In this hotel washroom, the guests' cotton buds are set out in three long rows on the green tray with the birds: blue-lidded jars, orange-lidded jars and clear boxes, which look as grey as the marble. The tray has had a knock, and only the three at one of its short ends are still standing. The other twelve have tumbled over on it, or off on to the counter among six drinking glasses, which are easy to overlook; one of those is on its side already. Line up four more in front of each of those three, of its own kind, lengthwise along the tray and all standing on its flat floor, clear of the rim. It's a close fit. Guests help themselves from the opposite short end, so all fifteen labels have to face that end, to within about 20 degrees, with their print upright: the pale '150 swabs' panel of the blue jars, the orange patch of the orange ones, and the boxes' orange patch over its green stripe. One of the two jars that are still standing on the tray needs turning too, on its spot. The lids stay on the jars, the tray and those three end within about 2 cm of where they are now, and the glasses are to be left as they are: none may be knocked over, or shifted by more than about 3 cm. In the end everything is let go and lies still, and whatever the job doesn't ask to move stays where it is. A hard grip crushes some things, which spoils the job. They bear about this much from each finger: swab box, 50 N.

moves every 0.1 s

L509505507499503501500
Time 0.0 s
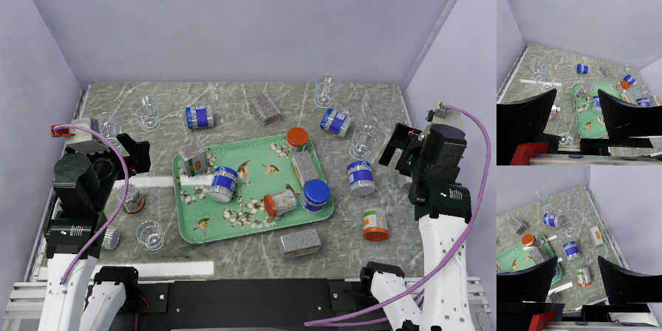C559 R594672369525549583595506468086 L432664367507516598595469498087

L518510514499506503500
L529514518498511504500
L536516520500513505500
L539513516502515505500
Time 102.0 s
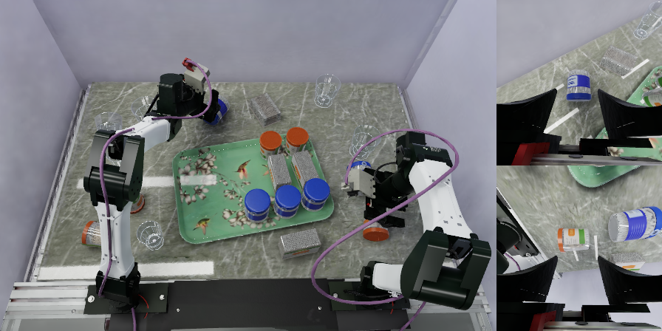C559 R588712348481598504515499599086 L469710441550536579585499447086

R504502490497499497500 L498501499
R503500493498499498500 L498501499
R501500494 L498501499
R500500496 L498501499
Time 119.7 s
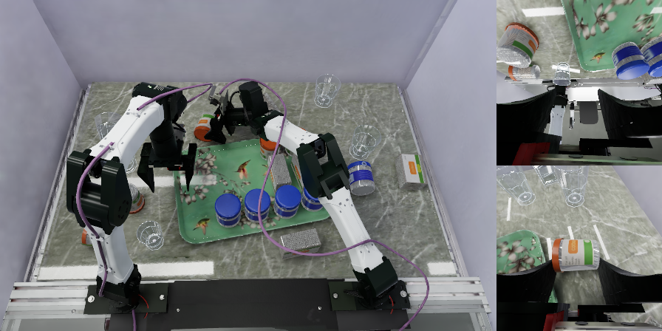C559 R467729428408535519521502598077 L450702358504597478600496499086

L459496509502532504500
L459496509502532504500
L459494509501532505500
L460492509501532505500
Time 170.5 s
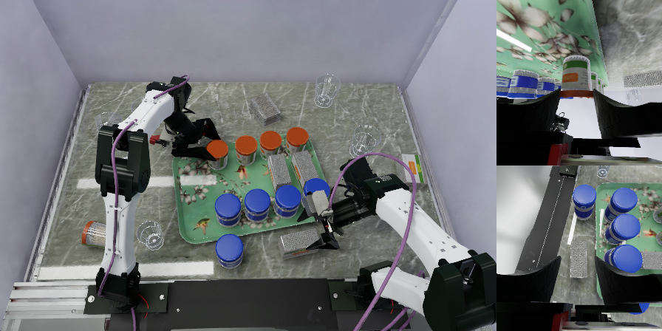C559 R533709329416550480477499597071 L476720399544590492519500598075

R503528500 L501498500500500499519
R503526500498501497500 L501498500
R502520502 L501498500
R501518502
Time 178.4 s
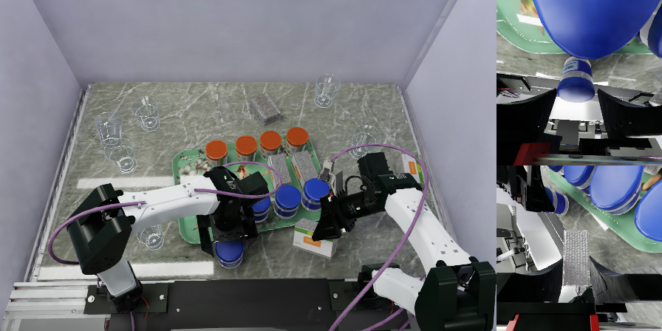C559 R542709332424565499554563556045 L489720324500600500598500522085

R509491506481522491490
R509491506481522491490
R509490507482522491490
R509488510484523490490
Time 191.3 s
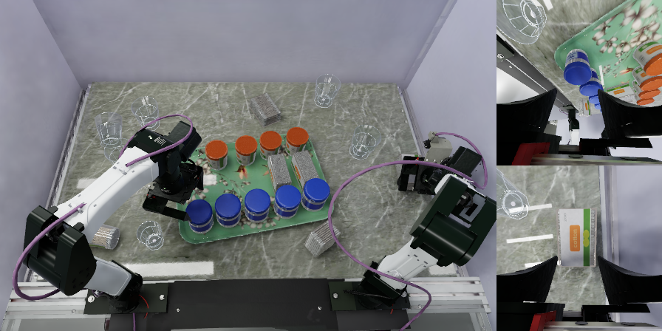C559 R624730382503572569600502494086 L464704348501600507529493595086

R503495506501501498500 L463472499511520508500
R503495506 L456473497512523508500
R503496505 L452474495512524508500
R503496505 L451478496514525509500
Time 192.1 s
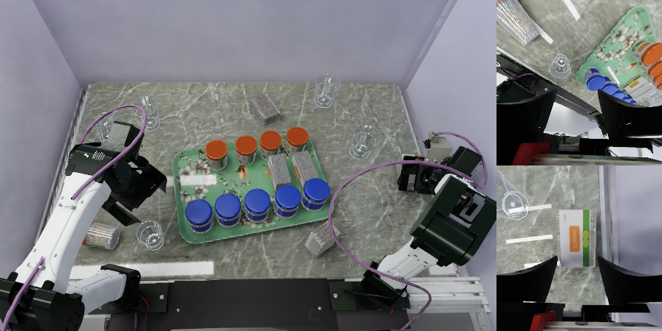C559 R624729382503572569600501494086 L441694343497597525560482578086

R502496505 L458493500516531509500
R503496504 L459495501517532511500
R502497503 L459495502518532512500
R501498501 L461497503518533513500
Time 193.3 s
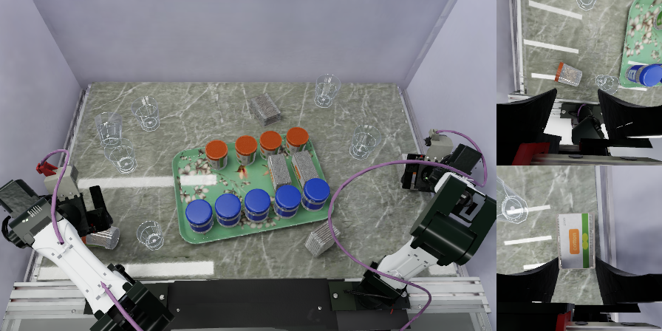C559 R625729383505572570600500493069 L406702334503580560597484516086

L486510510520528514500
L489505512517524513500
L491502512516520512500
L491502511514516510500
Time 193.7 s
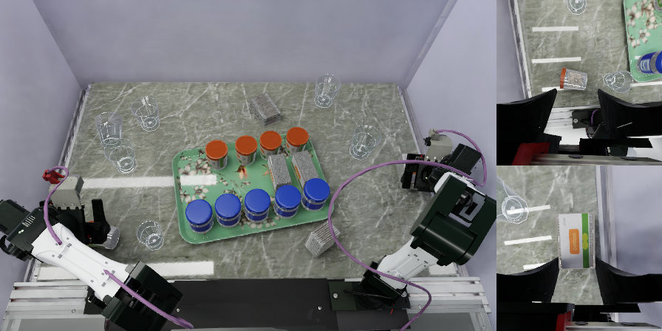C559 R625729383505572570600500493069 L404706334508574567600490498086

L492502510512513508500
L493501509512511507500
L494501509511511507500
L494500508511509506500
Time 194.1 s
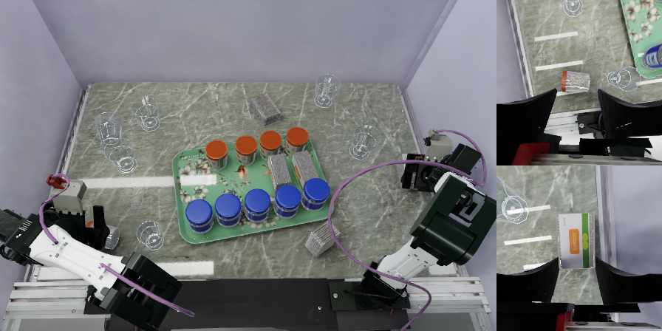C559 R625729383505572570600500493069 L403709334512570570599495488086

L496500508510509506500
L497500509510508505500
L498498509509507504500
L497496508508505503500
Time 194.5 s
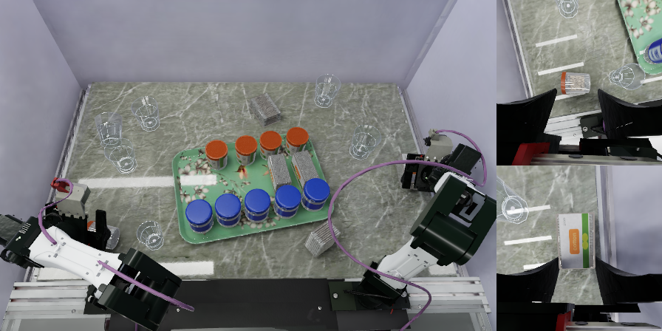C559 R625729383505572570600500493069 L404711334514569571598497483086

L496494508507503503500
L496494507507502502500
L496494507507502502500
L496494507506501502500
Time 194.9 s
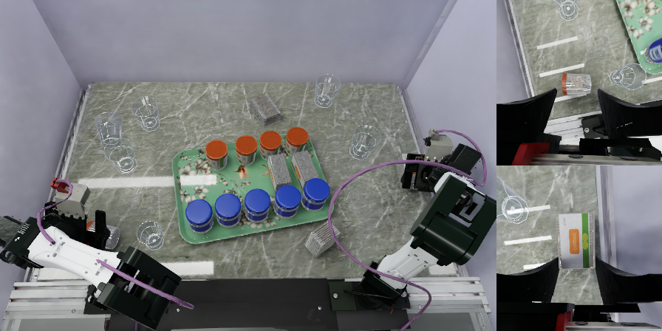C559 R625729383505572570600500493069 L403710335515567573598499481086

L497495506505501501500
L498496505504501501500
L499498503
hold
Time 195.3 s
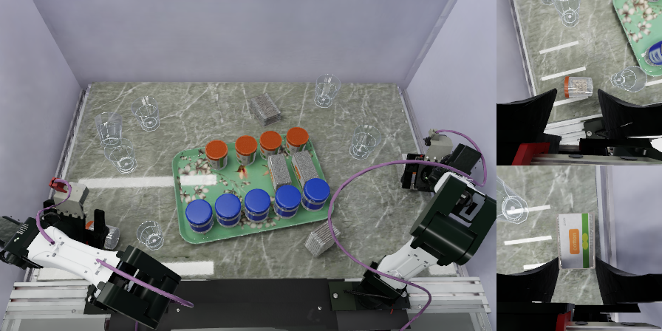C559 R625729383505572570600500493069 L402709336515564575598501480086

hold
hold
hold
R499490498 L501509498498499499500
R498480496 L503518498497498499500
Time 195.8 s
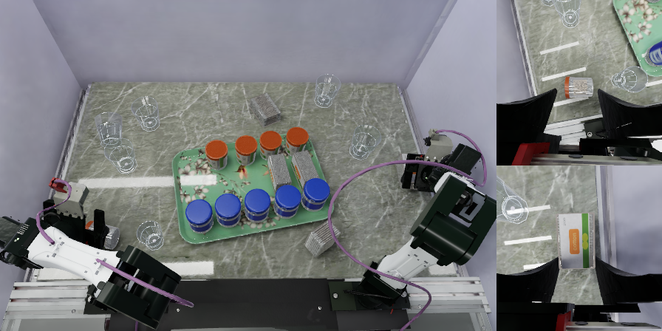C559 R625729383505572570600500493069 L402709336515564576598501480086

R495468496501503501490 L502522498497498499500
R493458498503507501490 L500521499497498499500
R491460501506514502490 L497518500
R490467501508519503490 L496518500
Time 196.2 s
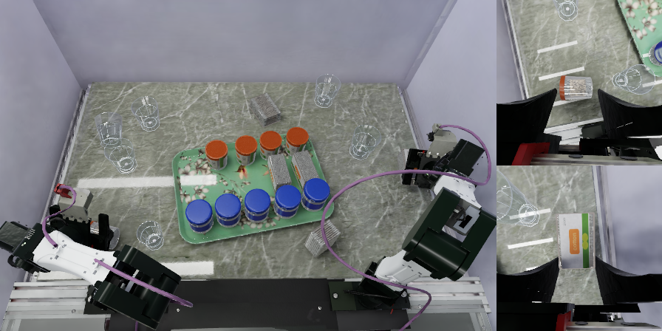C559 R622719382509569572599501487069 L403717336516564575598499481086

R492477500509523506490 L497517499
R496485497509526508490 L497516499
R501488499510527509490 L497514499
R504486502512527509490 L497514499
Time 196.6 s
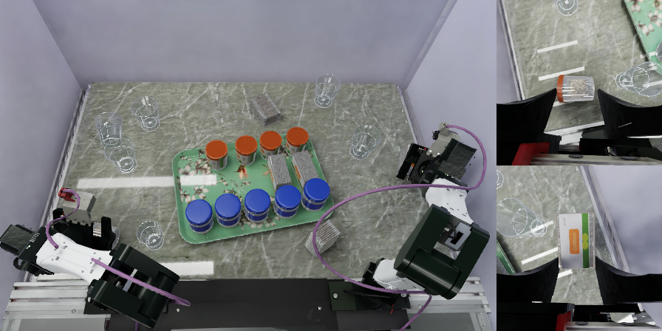C559 R618715381518566573595509469069 L403721336515564576598499481086

R504484504514527509490 L497513499
R503484504515527509490 L497512499
R502485504516526510490 L497511499
R501486504516526510490 L498511498
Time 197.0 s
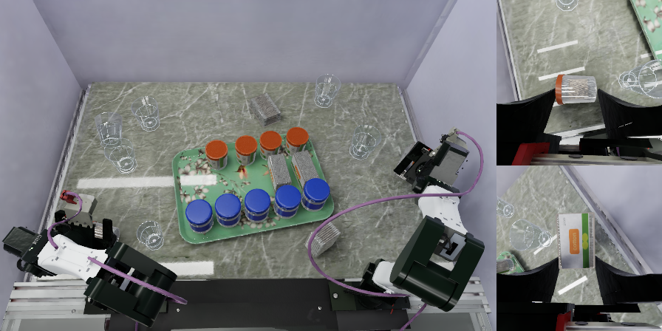C559 R617713381528561574584522450069 L403724336515564576598499481086

R503486504516526510490 L498510498
R503486504516526510490 L499509498
R504486504517526510490 L498509498
R505487503517526510490 L498509498
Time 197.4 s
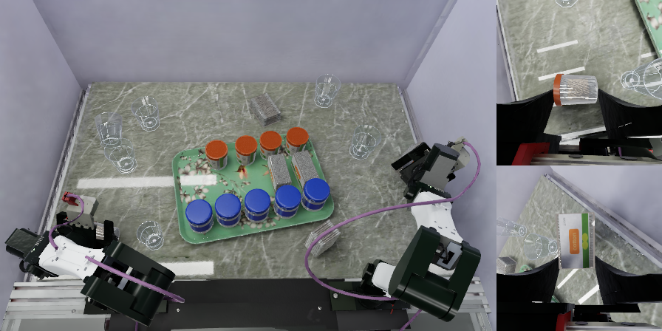C559 R615712381538556573565539435069 L403726336515564576598499481086

R506487502518526510490 L498509498
R507487502518526510490 L498508498
R507487502518526510490 L498507498
R507487502518526509490 L499507498
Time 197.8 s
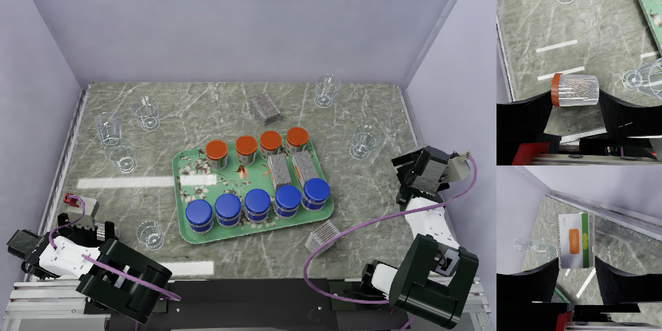C559 R613711382547553571546554429069 L403728336516564575598498481086

R507489501519527509490 L499505498
R508490500519527509490 L499503499499500501500
R509492501519527508490 L499502499
R509492502519528507490 L499502498
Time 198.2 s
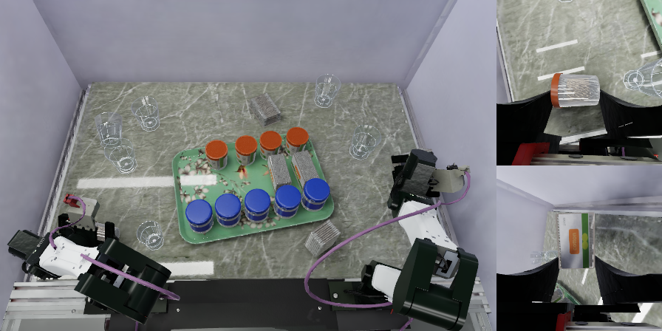C559 R612711382556549567524567430069 L403729336516564575598499481086

R508496503519528506490 L500502499
R507502502519528506490 L500502499
R505508504519528505490 L500502499
R504509505519528504490 L499502498
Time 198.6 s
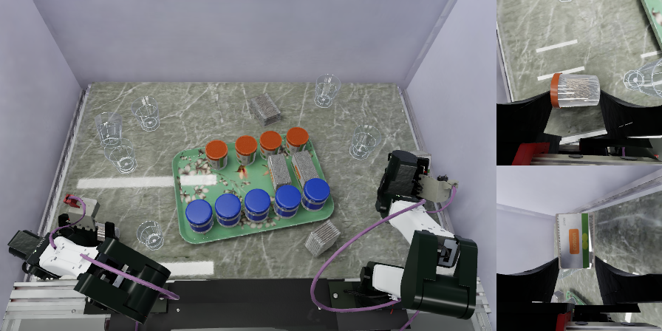C559 R610713383564545562507577437069 L403729336516564575598499481086

R502500514521525502490 L499501498
R503491521523523501490 L499501499
R507485516519519499490
R511481511515515498490
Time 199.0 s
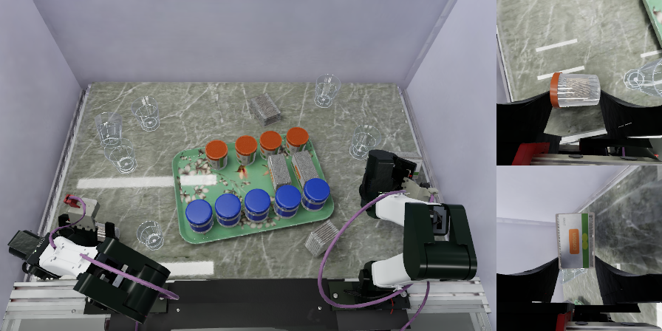C559 R606718388572541557495584446069 L403729336516564575598498481086

R513477507512511498490 L500500499499499500460
R512480505508509497490 L500500500499500500460
R510485504505507497490 L500500500500500500460
R510486504504506497490 L500500500500500500460
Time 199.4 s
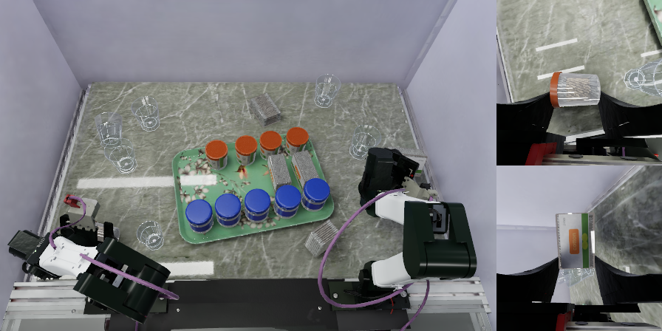C559 R608714389575536555491588454069 L403730336515565575598498481079

R508489503503504497490 L500500500500500500460
R505506497500503498490
R503520492497502499490
R502525491496501500490
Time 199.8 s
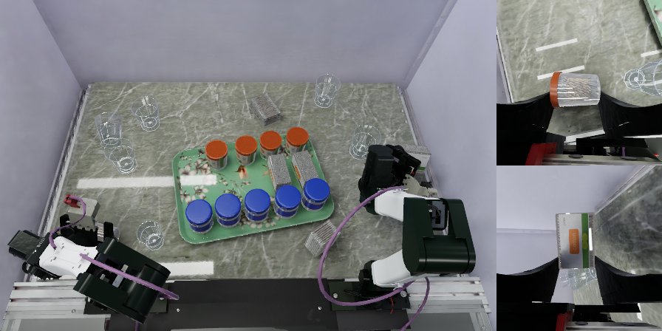C559 R609712390578532554492590457069 L403730336515565575598498481079

R501529489495500500490
R500528489496499500490
R500523490497499500490
R500521492
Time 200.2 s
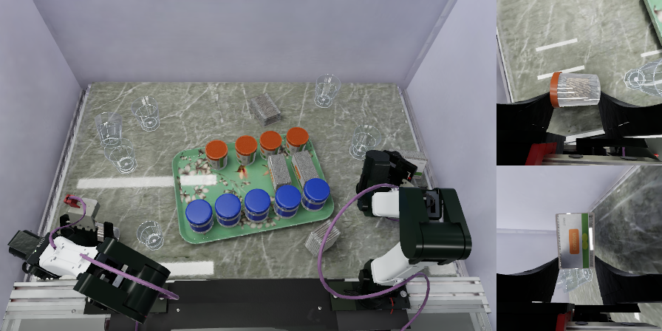C559 R609718389578533553492589456069 L403730336515565575598498481079

R500518494
R500518494
R500519494
R499518494498499500490
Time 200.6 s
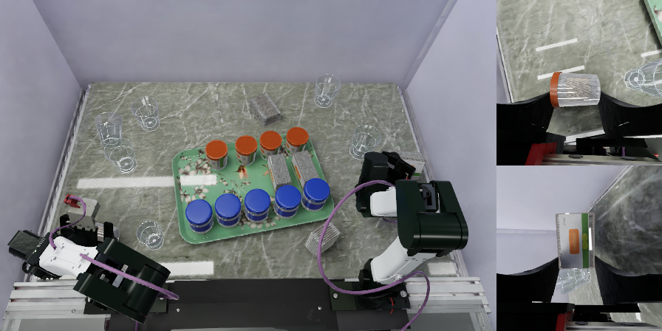C559 R609721390578533553492590457069 L403730336515565575598498481079

R499517494
R499516494
R500512494
R500510495498500500490
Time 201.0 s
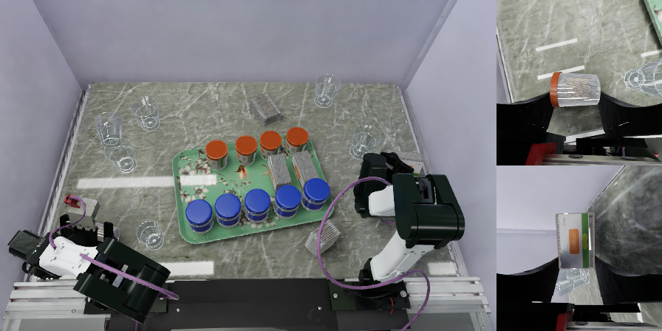C559 R609722391578532554492591458069 L403730336515565575598498481078

R500510494
R500510494497499500490
R499509494497499500490
R499508494497499501490
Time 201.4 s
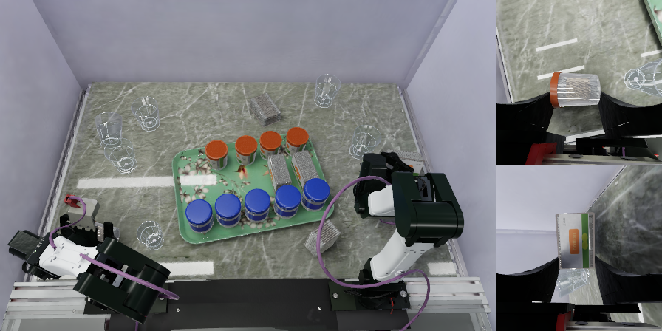C559 R610723391578531554492591459069 L403730336515565575598498481078

R499509493496499501490
R499510493496499501490
R499510493496499500490
R499510493496499500490
R499508495497499501490
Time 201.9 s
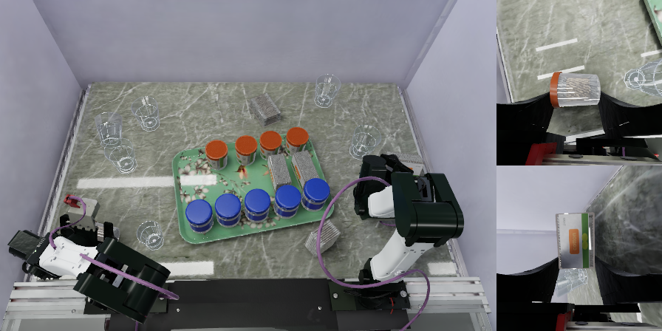C559 R610724390578532553492590458069 L403730336515565575598498481078

R499504498
R499502500
R498502500
R498502500
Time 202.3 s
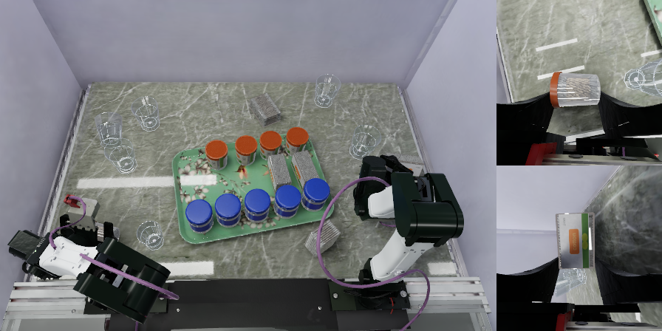C559 R610725390578533553492590457069 L403730336515565575598498481078

R499501500
hold
hold
hold
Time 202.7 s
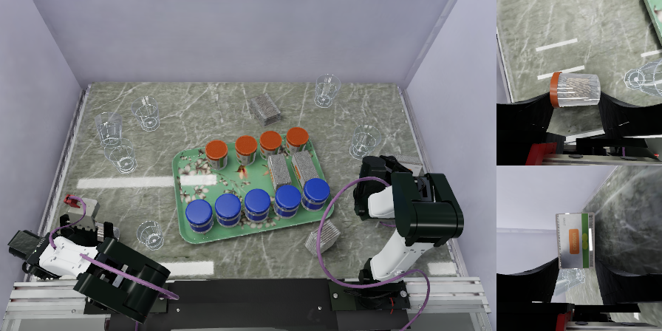C559 R609725390577534553492589456069 L403730336515565575598498481078

hold
hold
R500499500500500499514 L498486501500500502490
R500499500500500499511 L496473501501500503490
R500499500500500500511 L495462505498497501490
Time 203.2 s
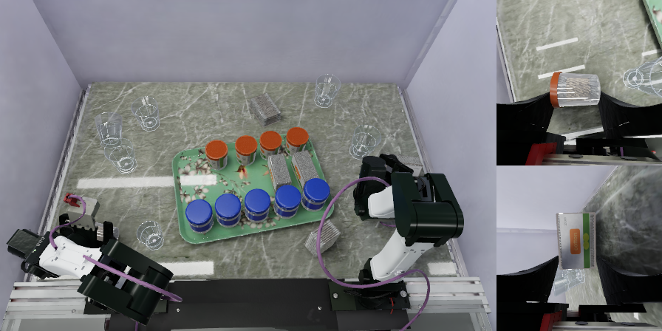C559 R609725390577534553492589456079 L403728336515565574598499481078

L495455509497494499490
L496460518492488494490
L495466524488482490490
L495471531486477489490
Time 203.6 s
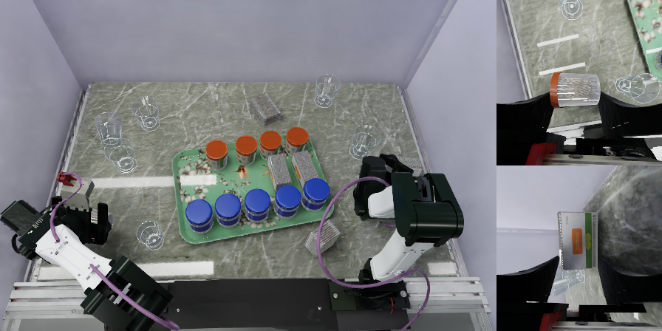C559 R609725390577534553492589456079 L402716341513569571599499483078

L491472537485472490490
R499499498 L493479540486468492490
R497500495 L497483542487466494490
R496501492 L504490542488465497490
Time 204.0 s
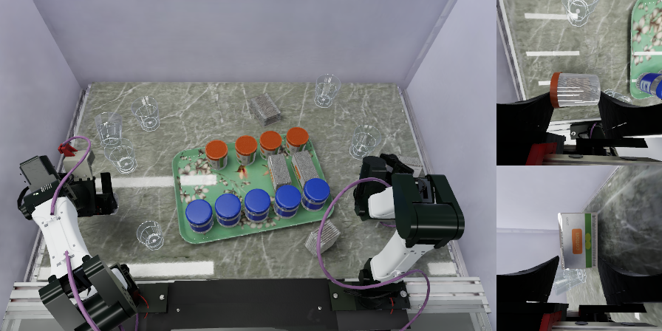C559 R609724389577533554492590457079 L405711352508582556599487505078

R496503490 L508491542491465499490
R494503490 L511496541492466500490
R494502491 L514500539493466501490
R494501490 L516503535493467502490
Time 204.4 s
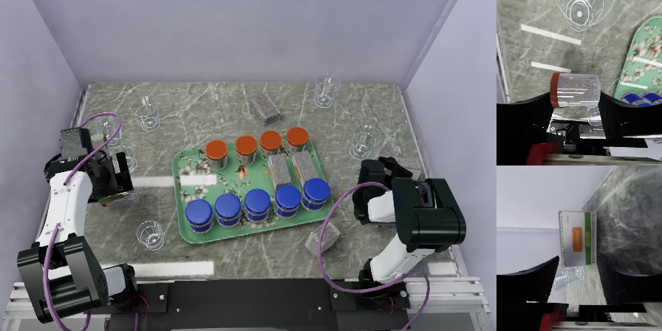C559 R607725387577534555491590456079 L414714362498591542595488529078

R496501490 L519505532494467503490
R496502488 L520508530495468504490
R496502487 L520510528495468504490
R493502483 L516514523495470504490
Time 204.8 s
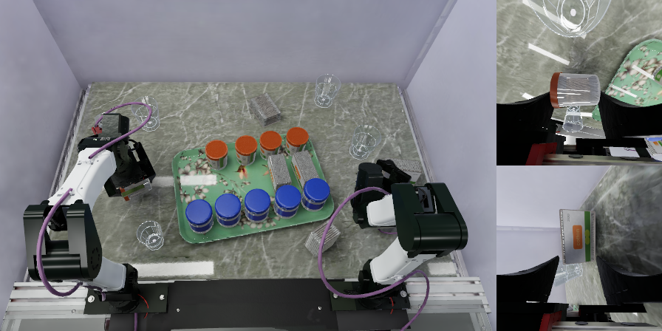C559 R605725384576534555491590456079 L423719369488595530586495551078

R491501481 L511517519496472504490
R490501477499503498500 L503510512499478504490
R490503474498503498500 L497502509501485504490
R493501478493498496492 L494494508504490504490
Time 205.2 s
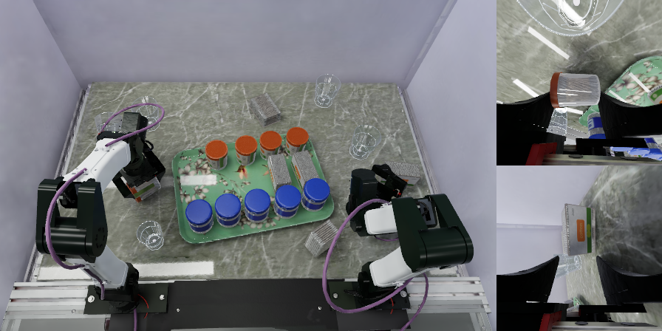C559 R601723379575533557492590458078 L426725371482596522576499565078

R496497484489493493492 L494491509504494504490
R499495491487490491494 L495498507503496503490
R498498495484487490500 L495504506503497503490
R497504497483486490500 L496508505503498502490
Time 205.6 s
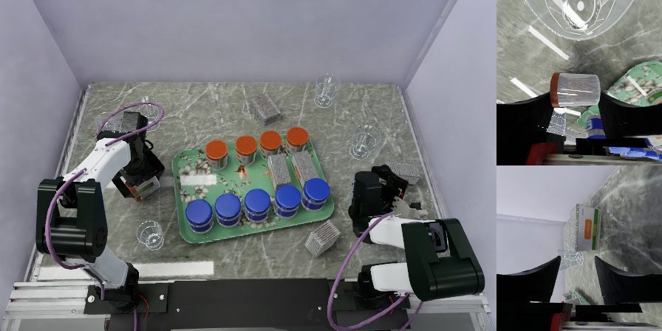C559 R600718378573531561500589454072 L426724372480595523574499567078

R498506497482486491500 L496512504502499502490
R496505498483485491500 L497514502
R496504498483484490500 L497513503
R495504499485485491500 L497511503
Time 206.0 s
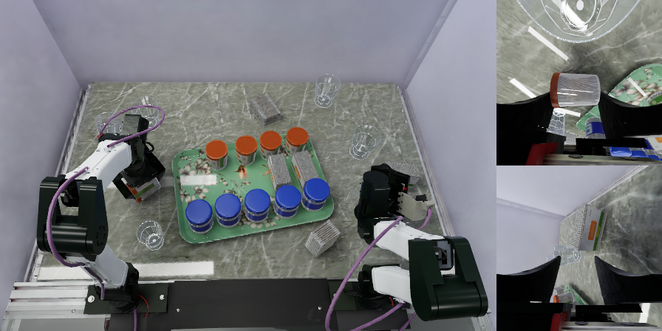C559 R600716377568532566513584447072 L426727372480595523574499567078

R495505499484483490500 L497508504502499502490
R495505499484482490500 L497506504
R495504499485482490500 L497505503
R495505500488486493500 L497504503
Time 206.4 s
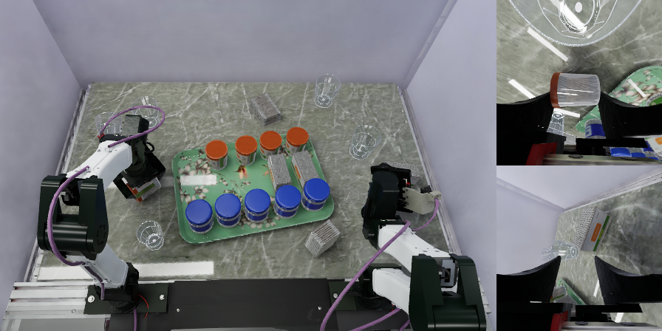C559 R600714377562532571525578443072 L426728373480595524574499568078

R494508501490490495500 L497504502
R495510501492494497500 L497504501
R497508501494496498500 L497504501
R498506501496497498500 L498504501
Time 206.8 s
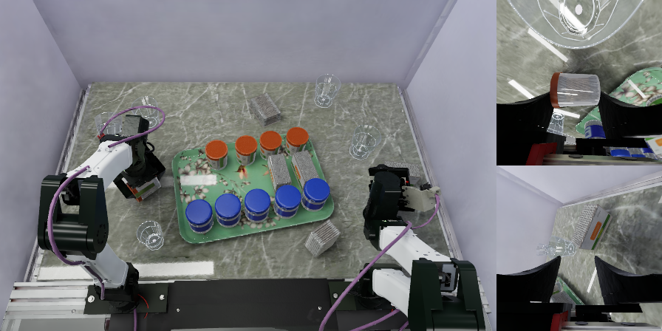C559 R599715377559534573531574440072 L425728373479595524574499568078

R498505502497497499500 L498503500
R499504502497498499500
R499502502
R500499502
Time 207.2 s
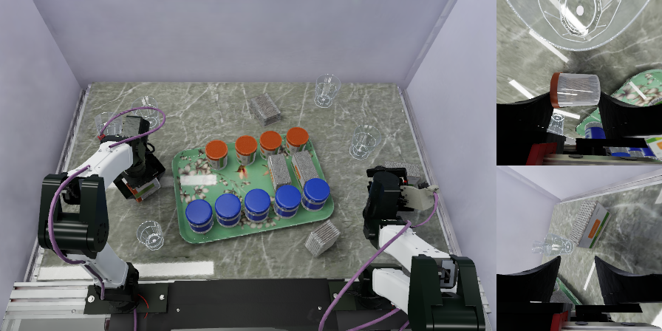C559 R598717377557537573533571438072 L425729373478594524573500568078

R501497502
R501496502
R501496502
R500496502
R500496502
R500497502
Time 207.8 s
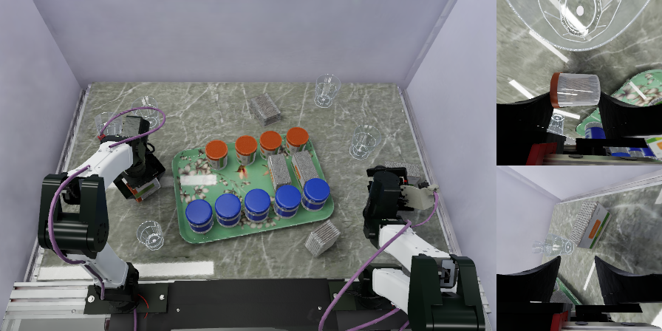C559 R598717377557536573533571438072 L425729373478594524573500568078

R500498501
hold
hold
hold
R500490503499494496500 L500499500500500500514
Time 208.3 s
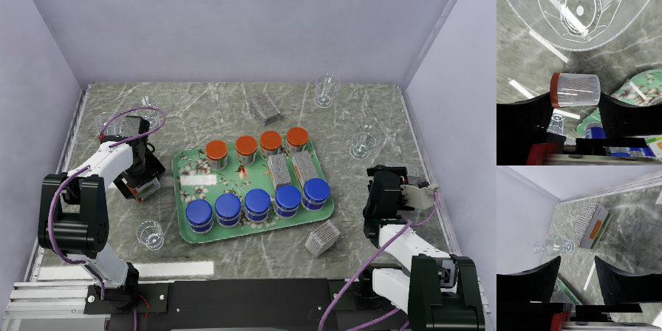C559 R598716377557536573534571439072 L425729373478594524573500568078

R499481507497487492500 L500499500500500500509
R499478507495481489500 L500500500500500500509
R497480505492477487500
R493490501488474486500
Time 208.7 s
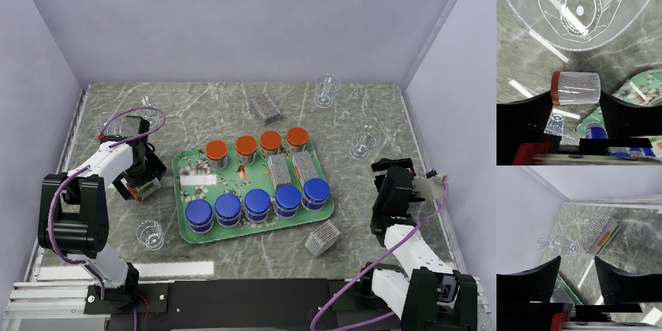C559 R600709379551533579547566442072 L425729373478594524573500568086

R491497499486473485500
R490499498486472485500
R490498498486471485500
R490498498487471485500 L501489502501500500500
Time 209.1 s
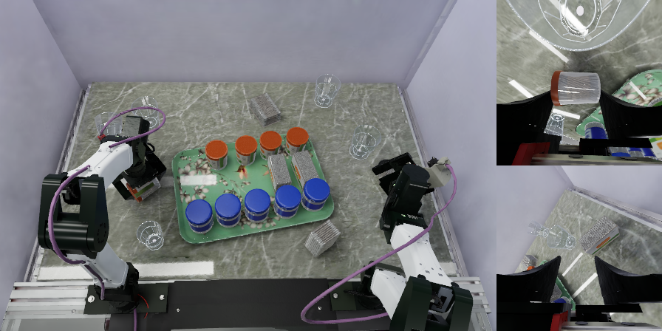C559 R601708378538538585567552447072 L425729373478594524573500568086

R490497499487471486500 L501479503503500500500
R490500498487470486500 L502474502
R491501497487470487500 L503470503503500499500
R492503497487470487500 L503469503503500499500
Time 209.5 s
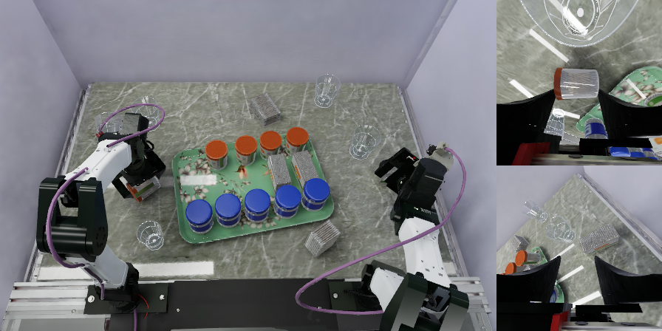C559 R601706378523544587584536459072 L425725373478594525573499568086

R492503496487470487500 L503472501
R491502496488470487500 L503473498
R492501495489470487500 L504472497
R493501496489470488500 L505467496503504498500
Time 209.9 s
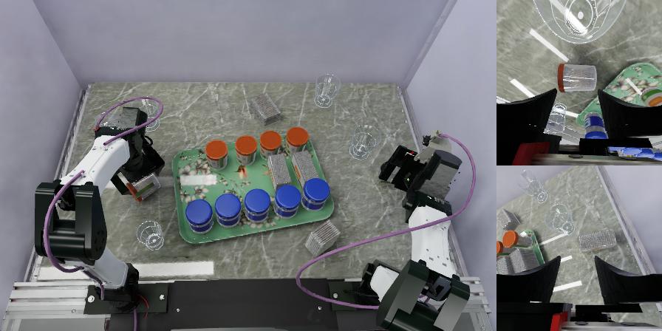C559 R601705378509552585595521478072 L425719373478594525573499568086

R494502495489470488500 L506463495504508496500
R495502496489470489500 L503465493509514495500
R495503496490470489500 L499469493513519495500
R495504496490470490500 L497474494516523495500
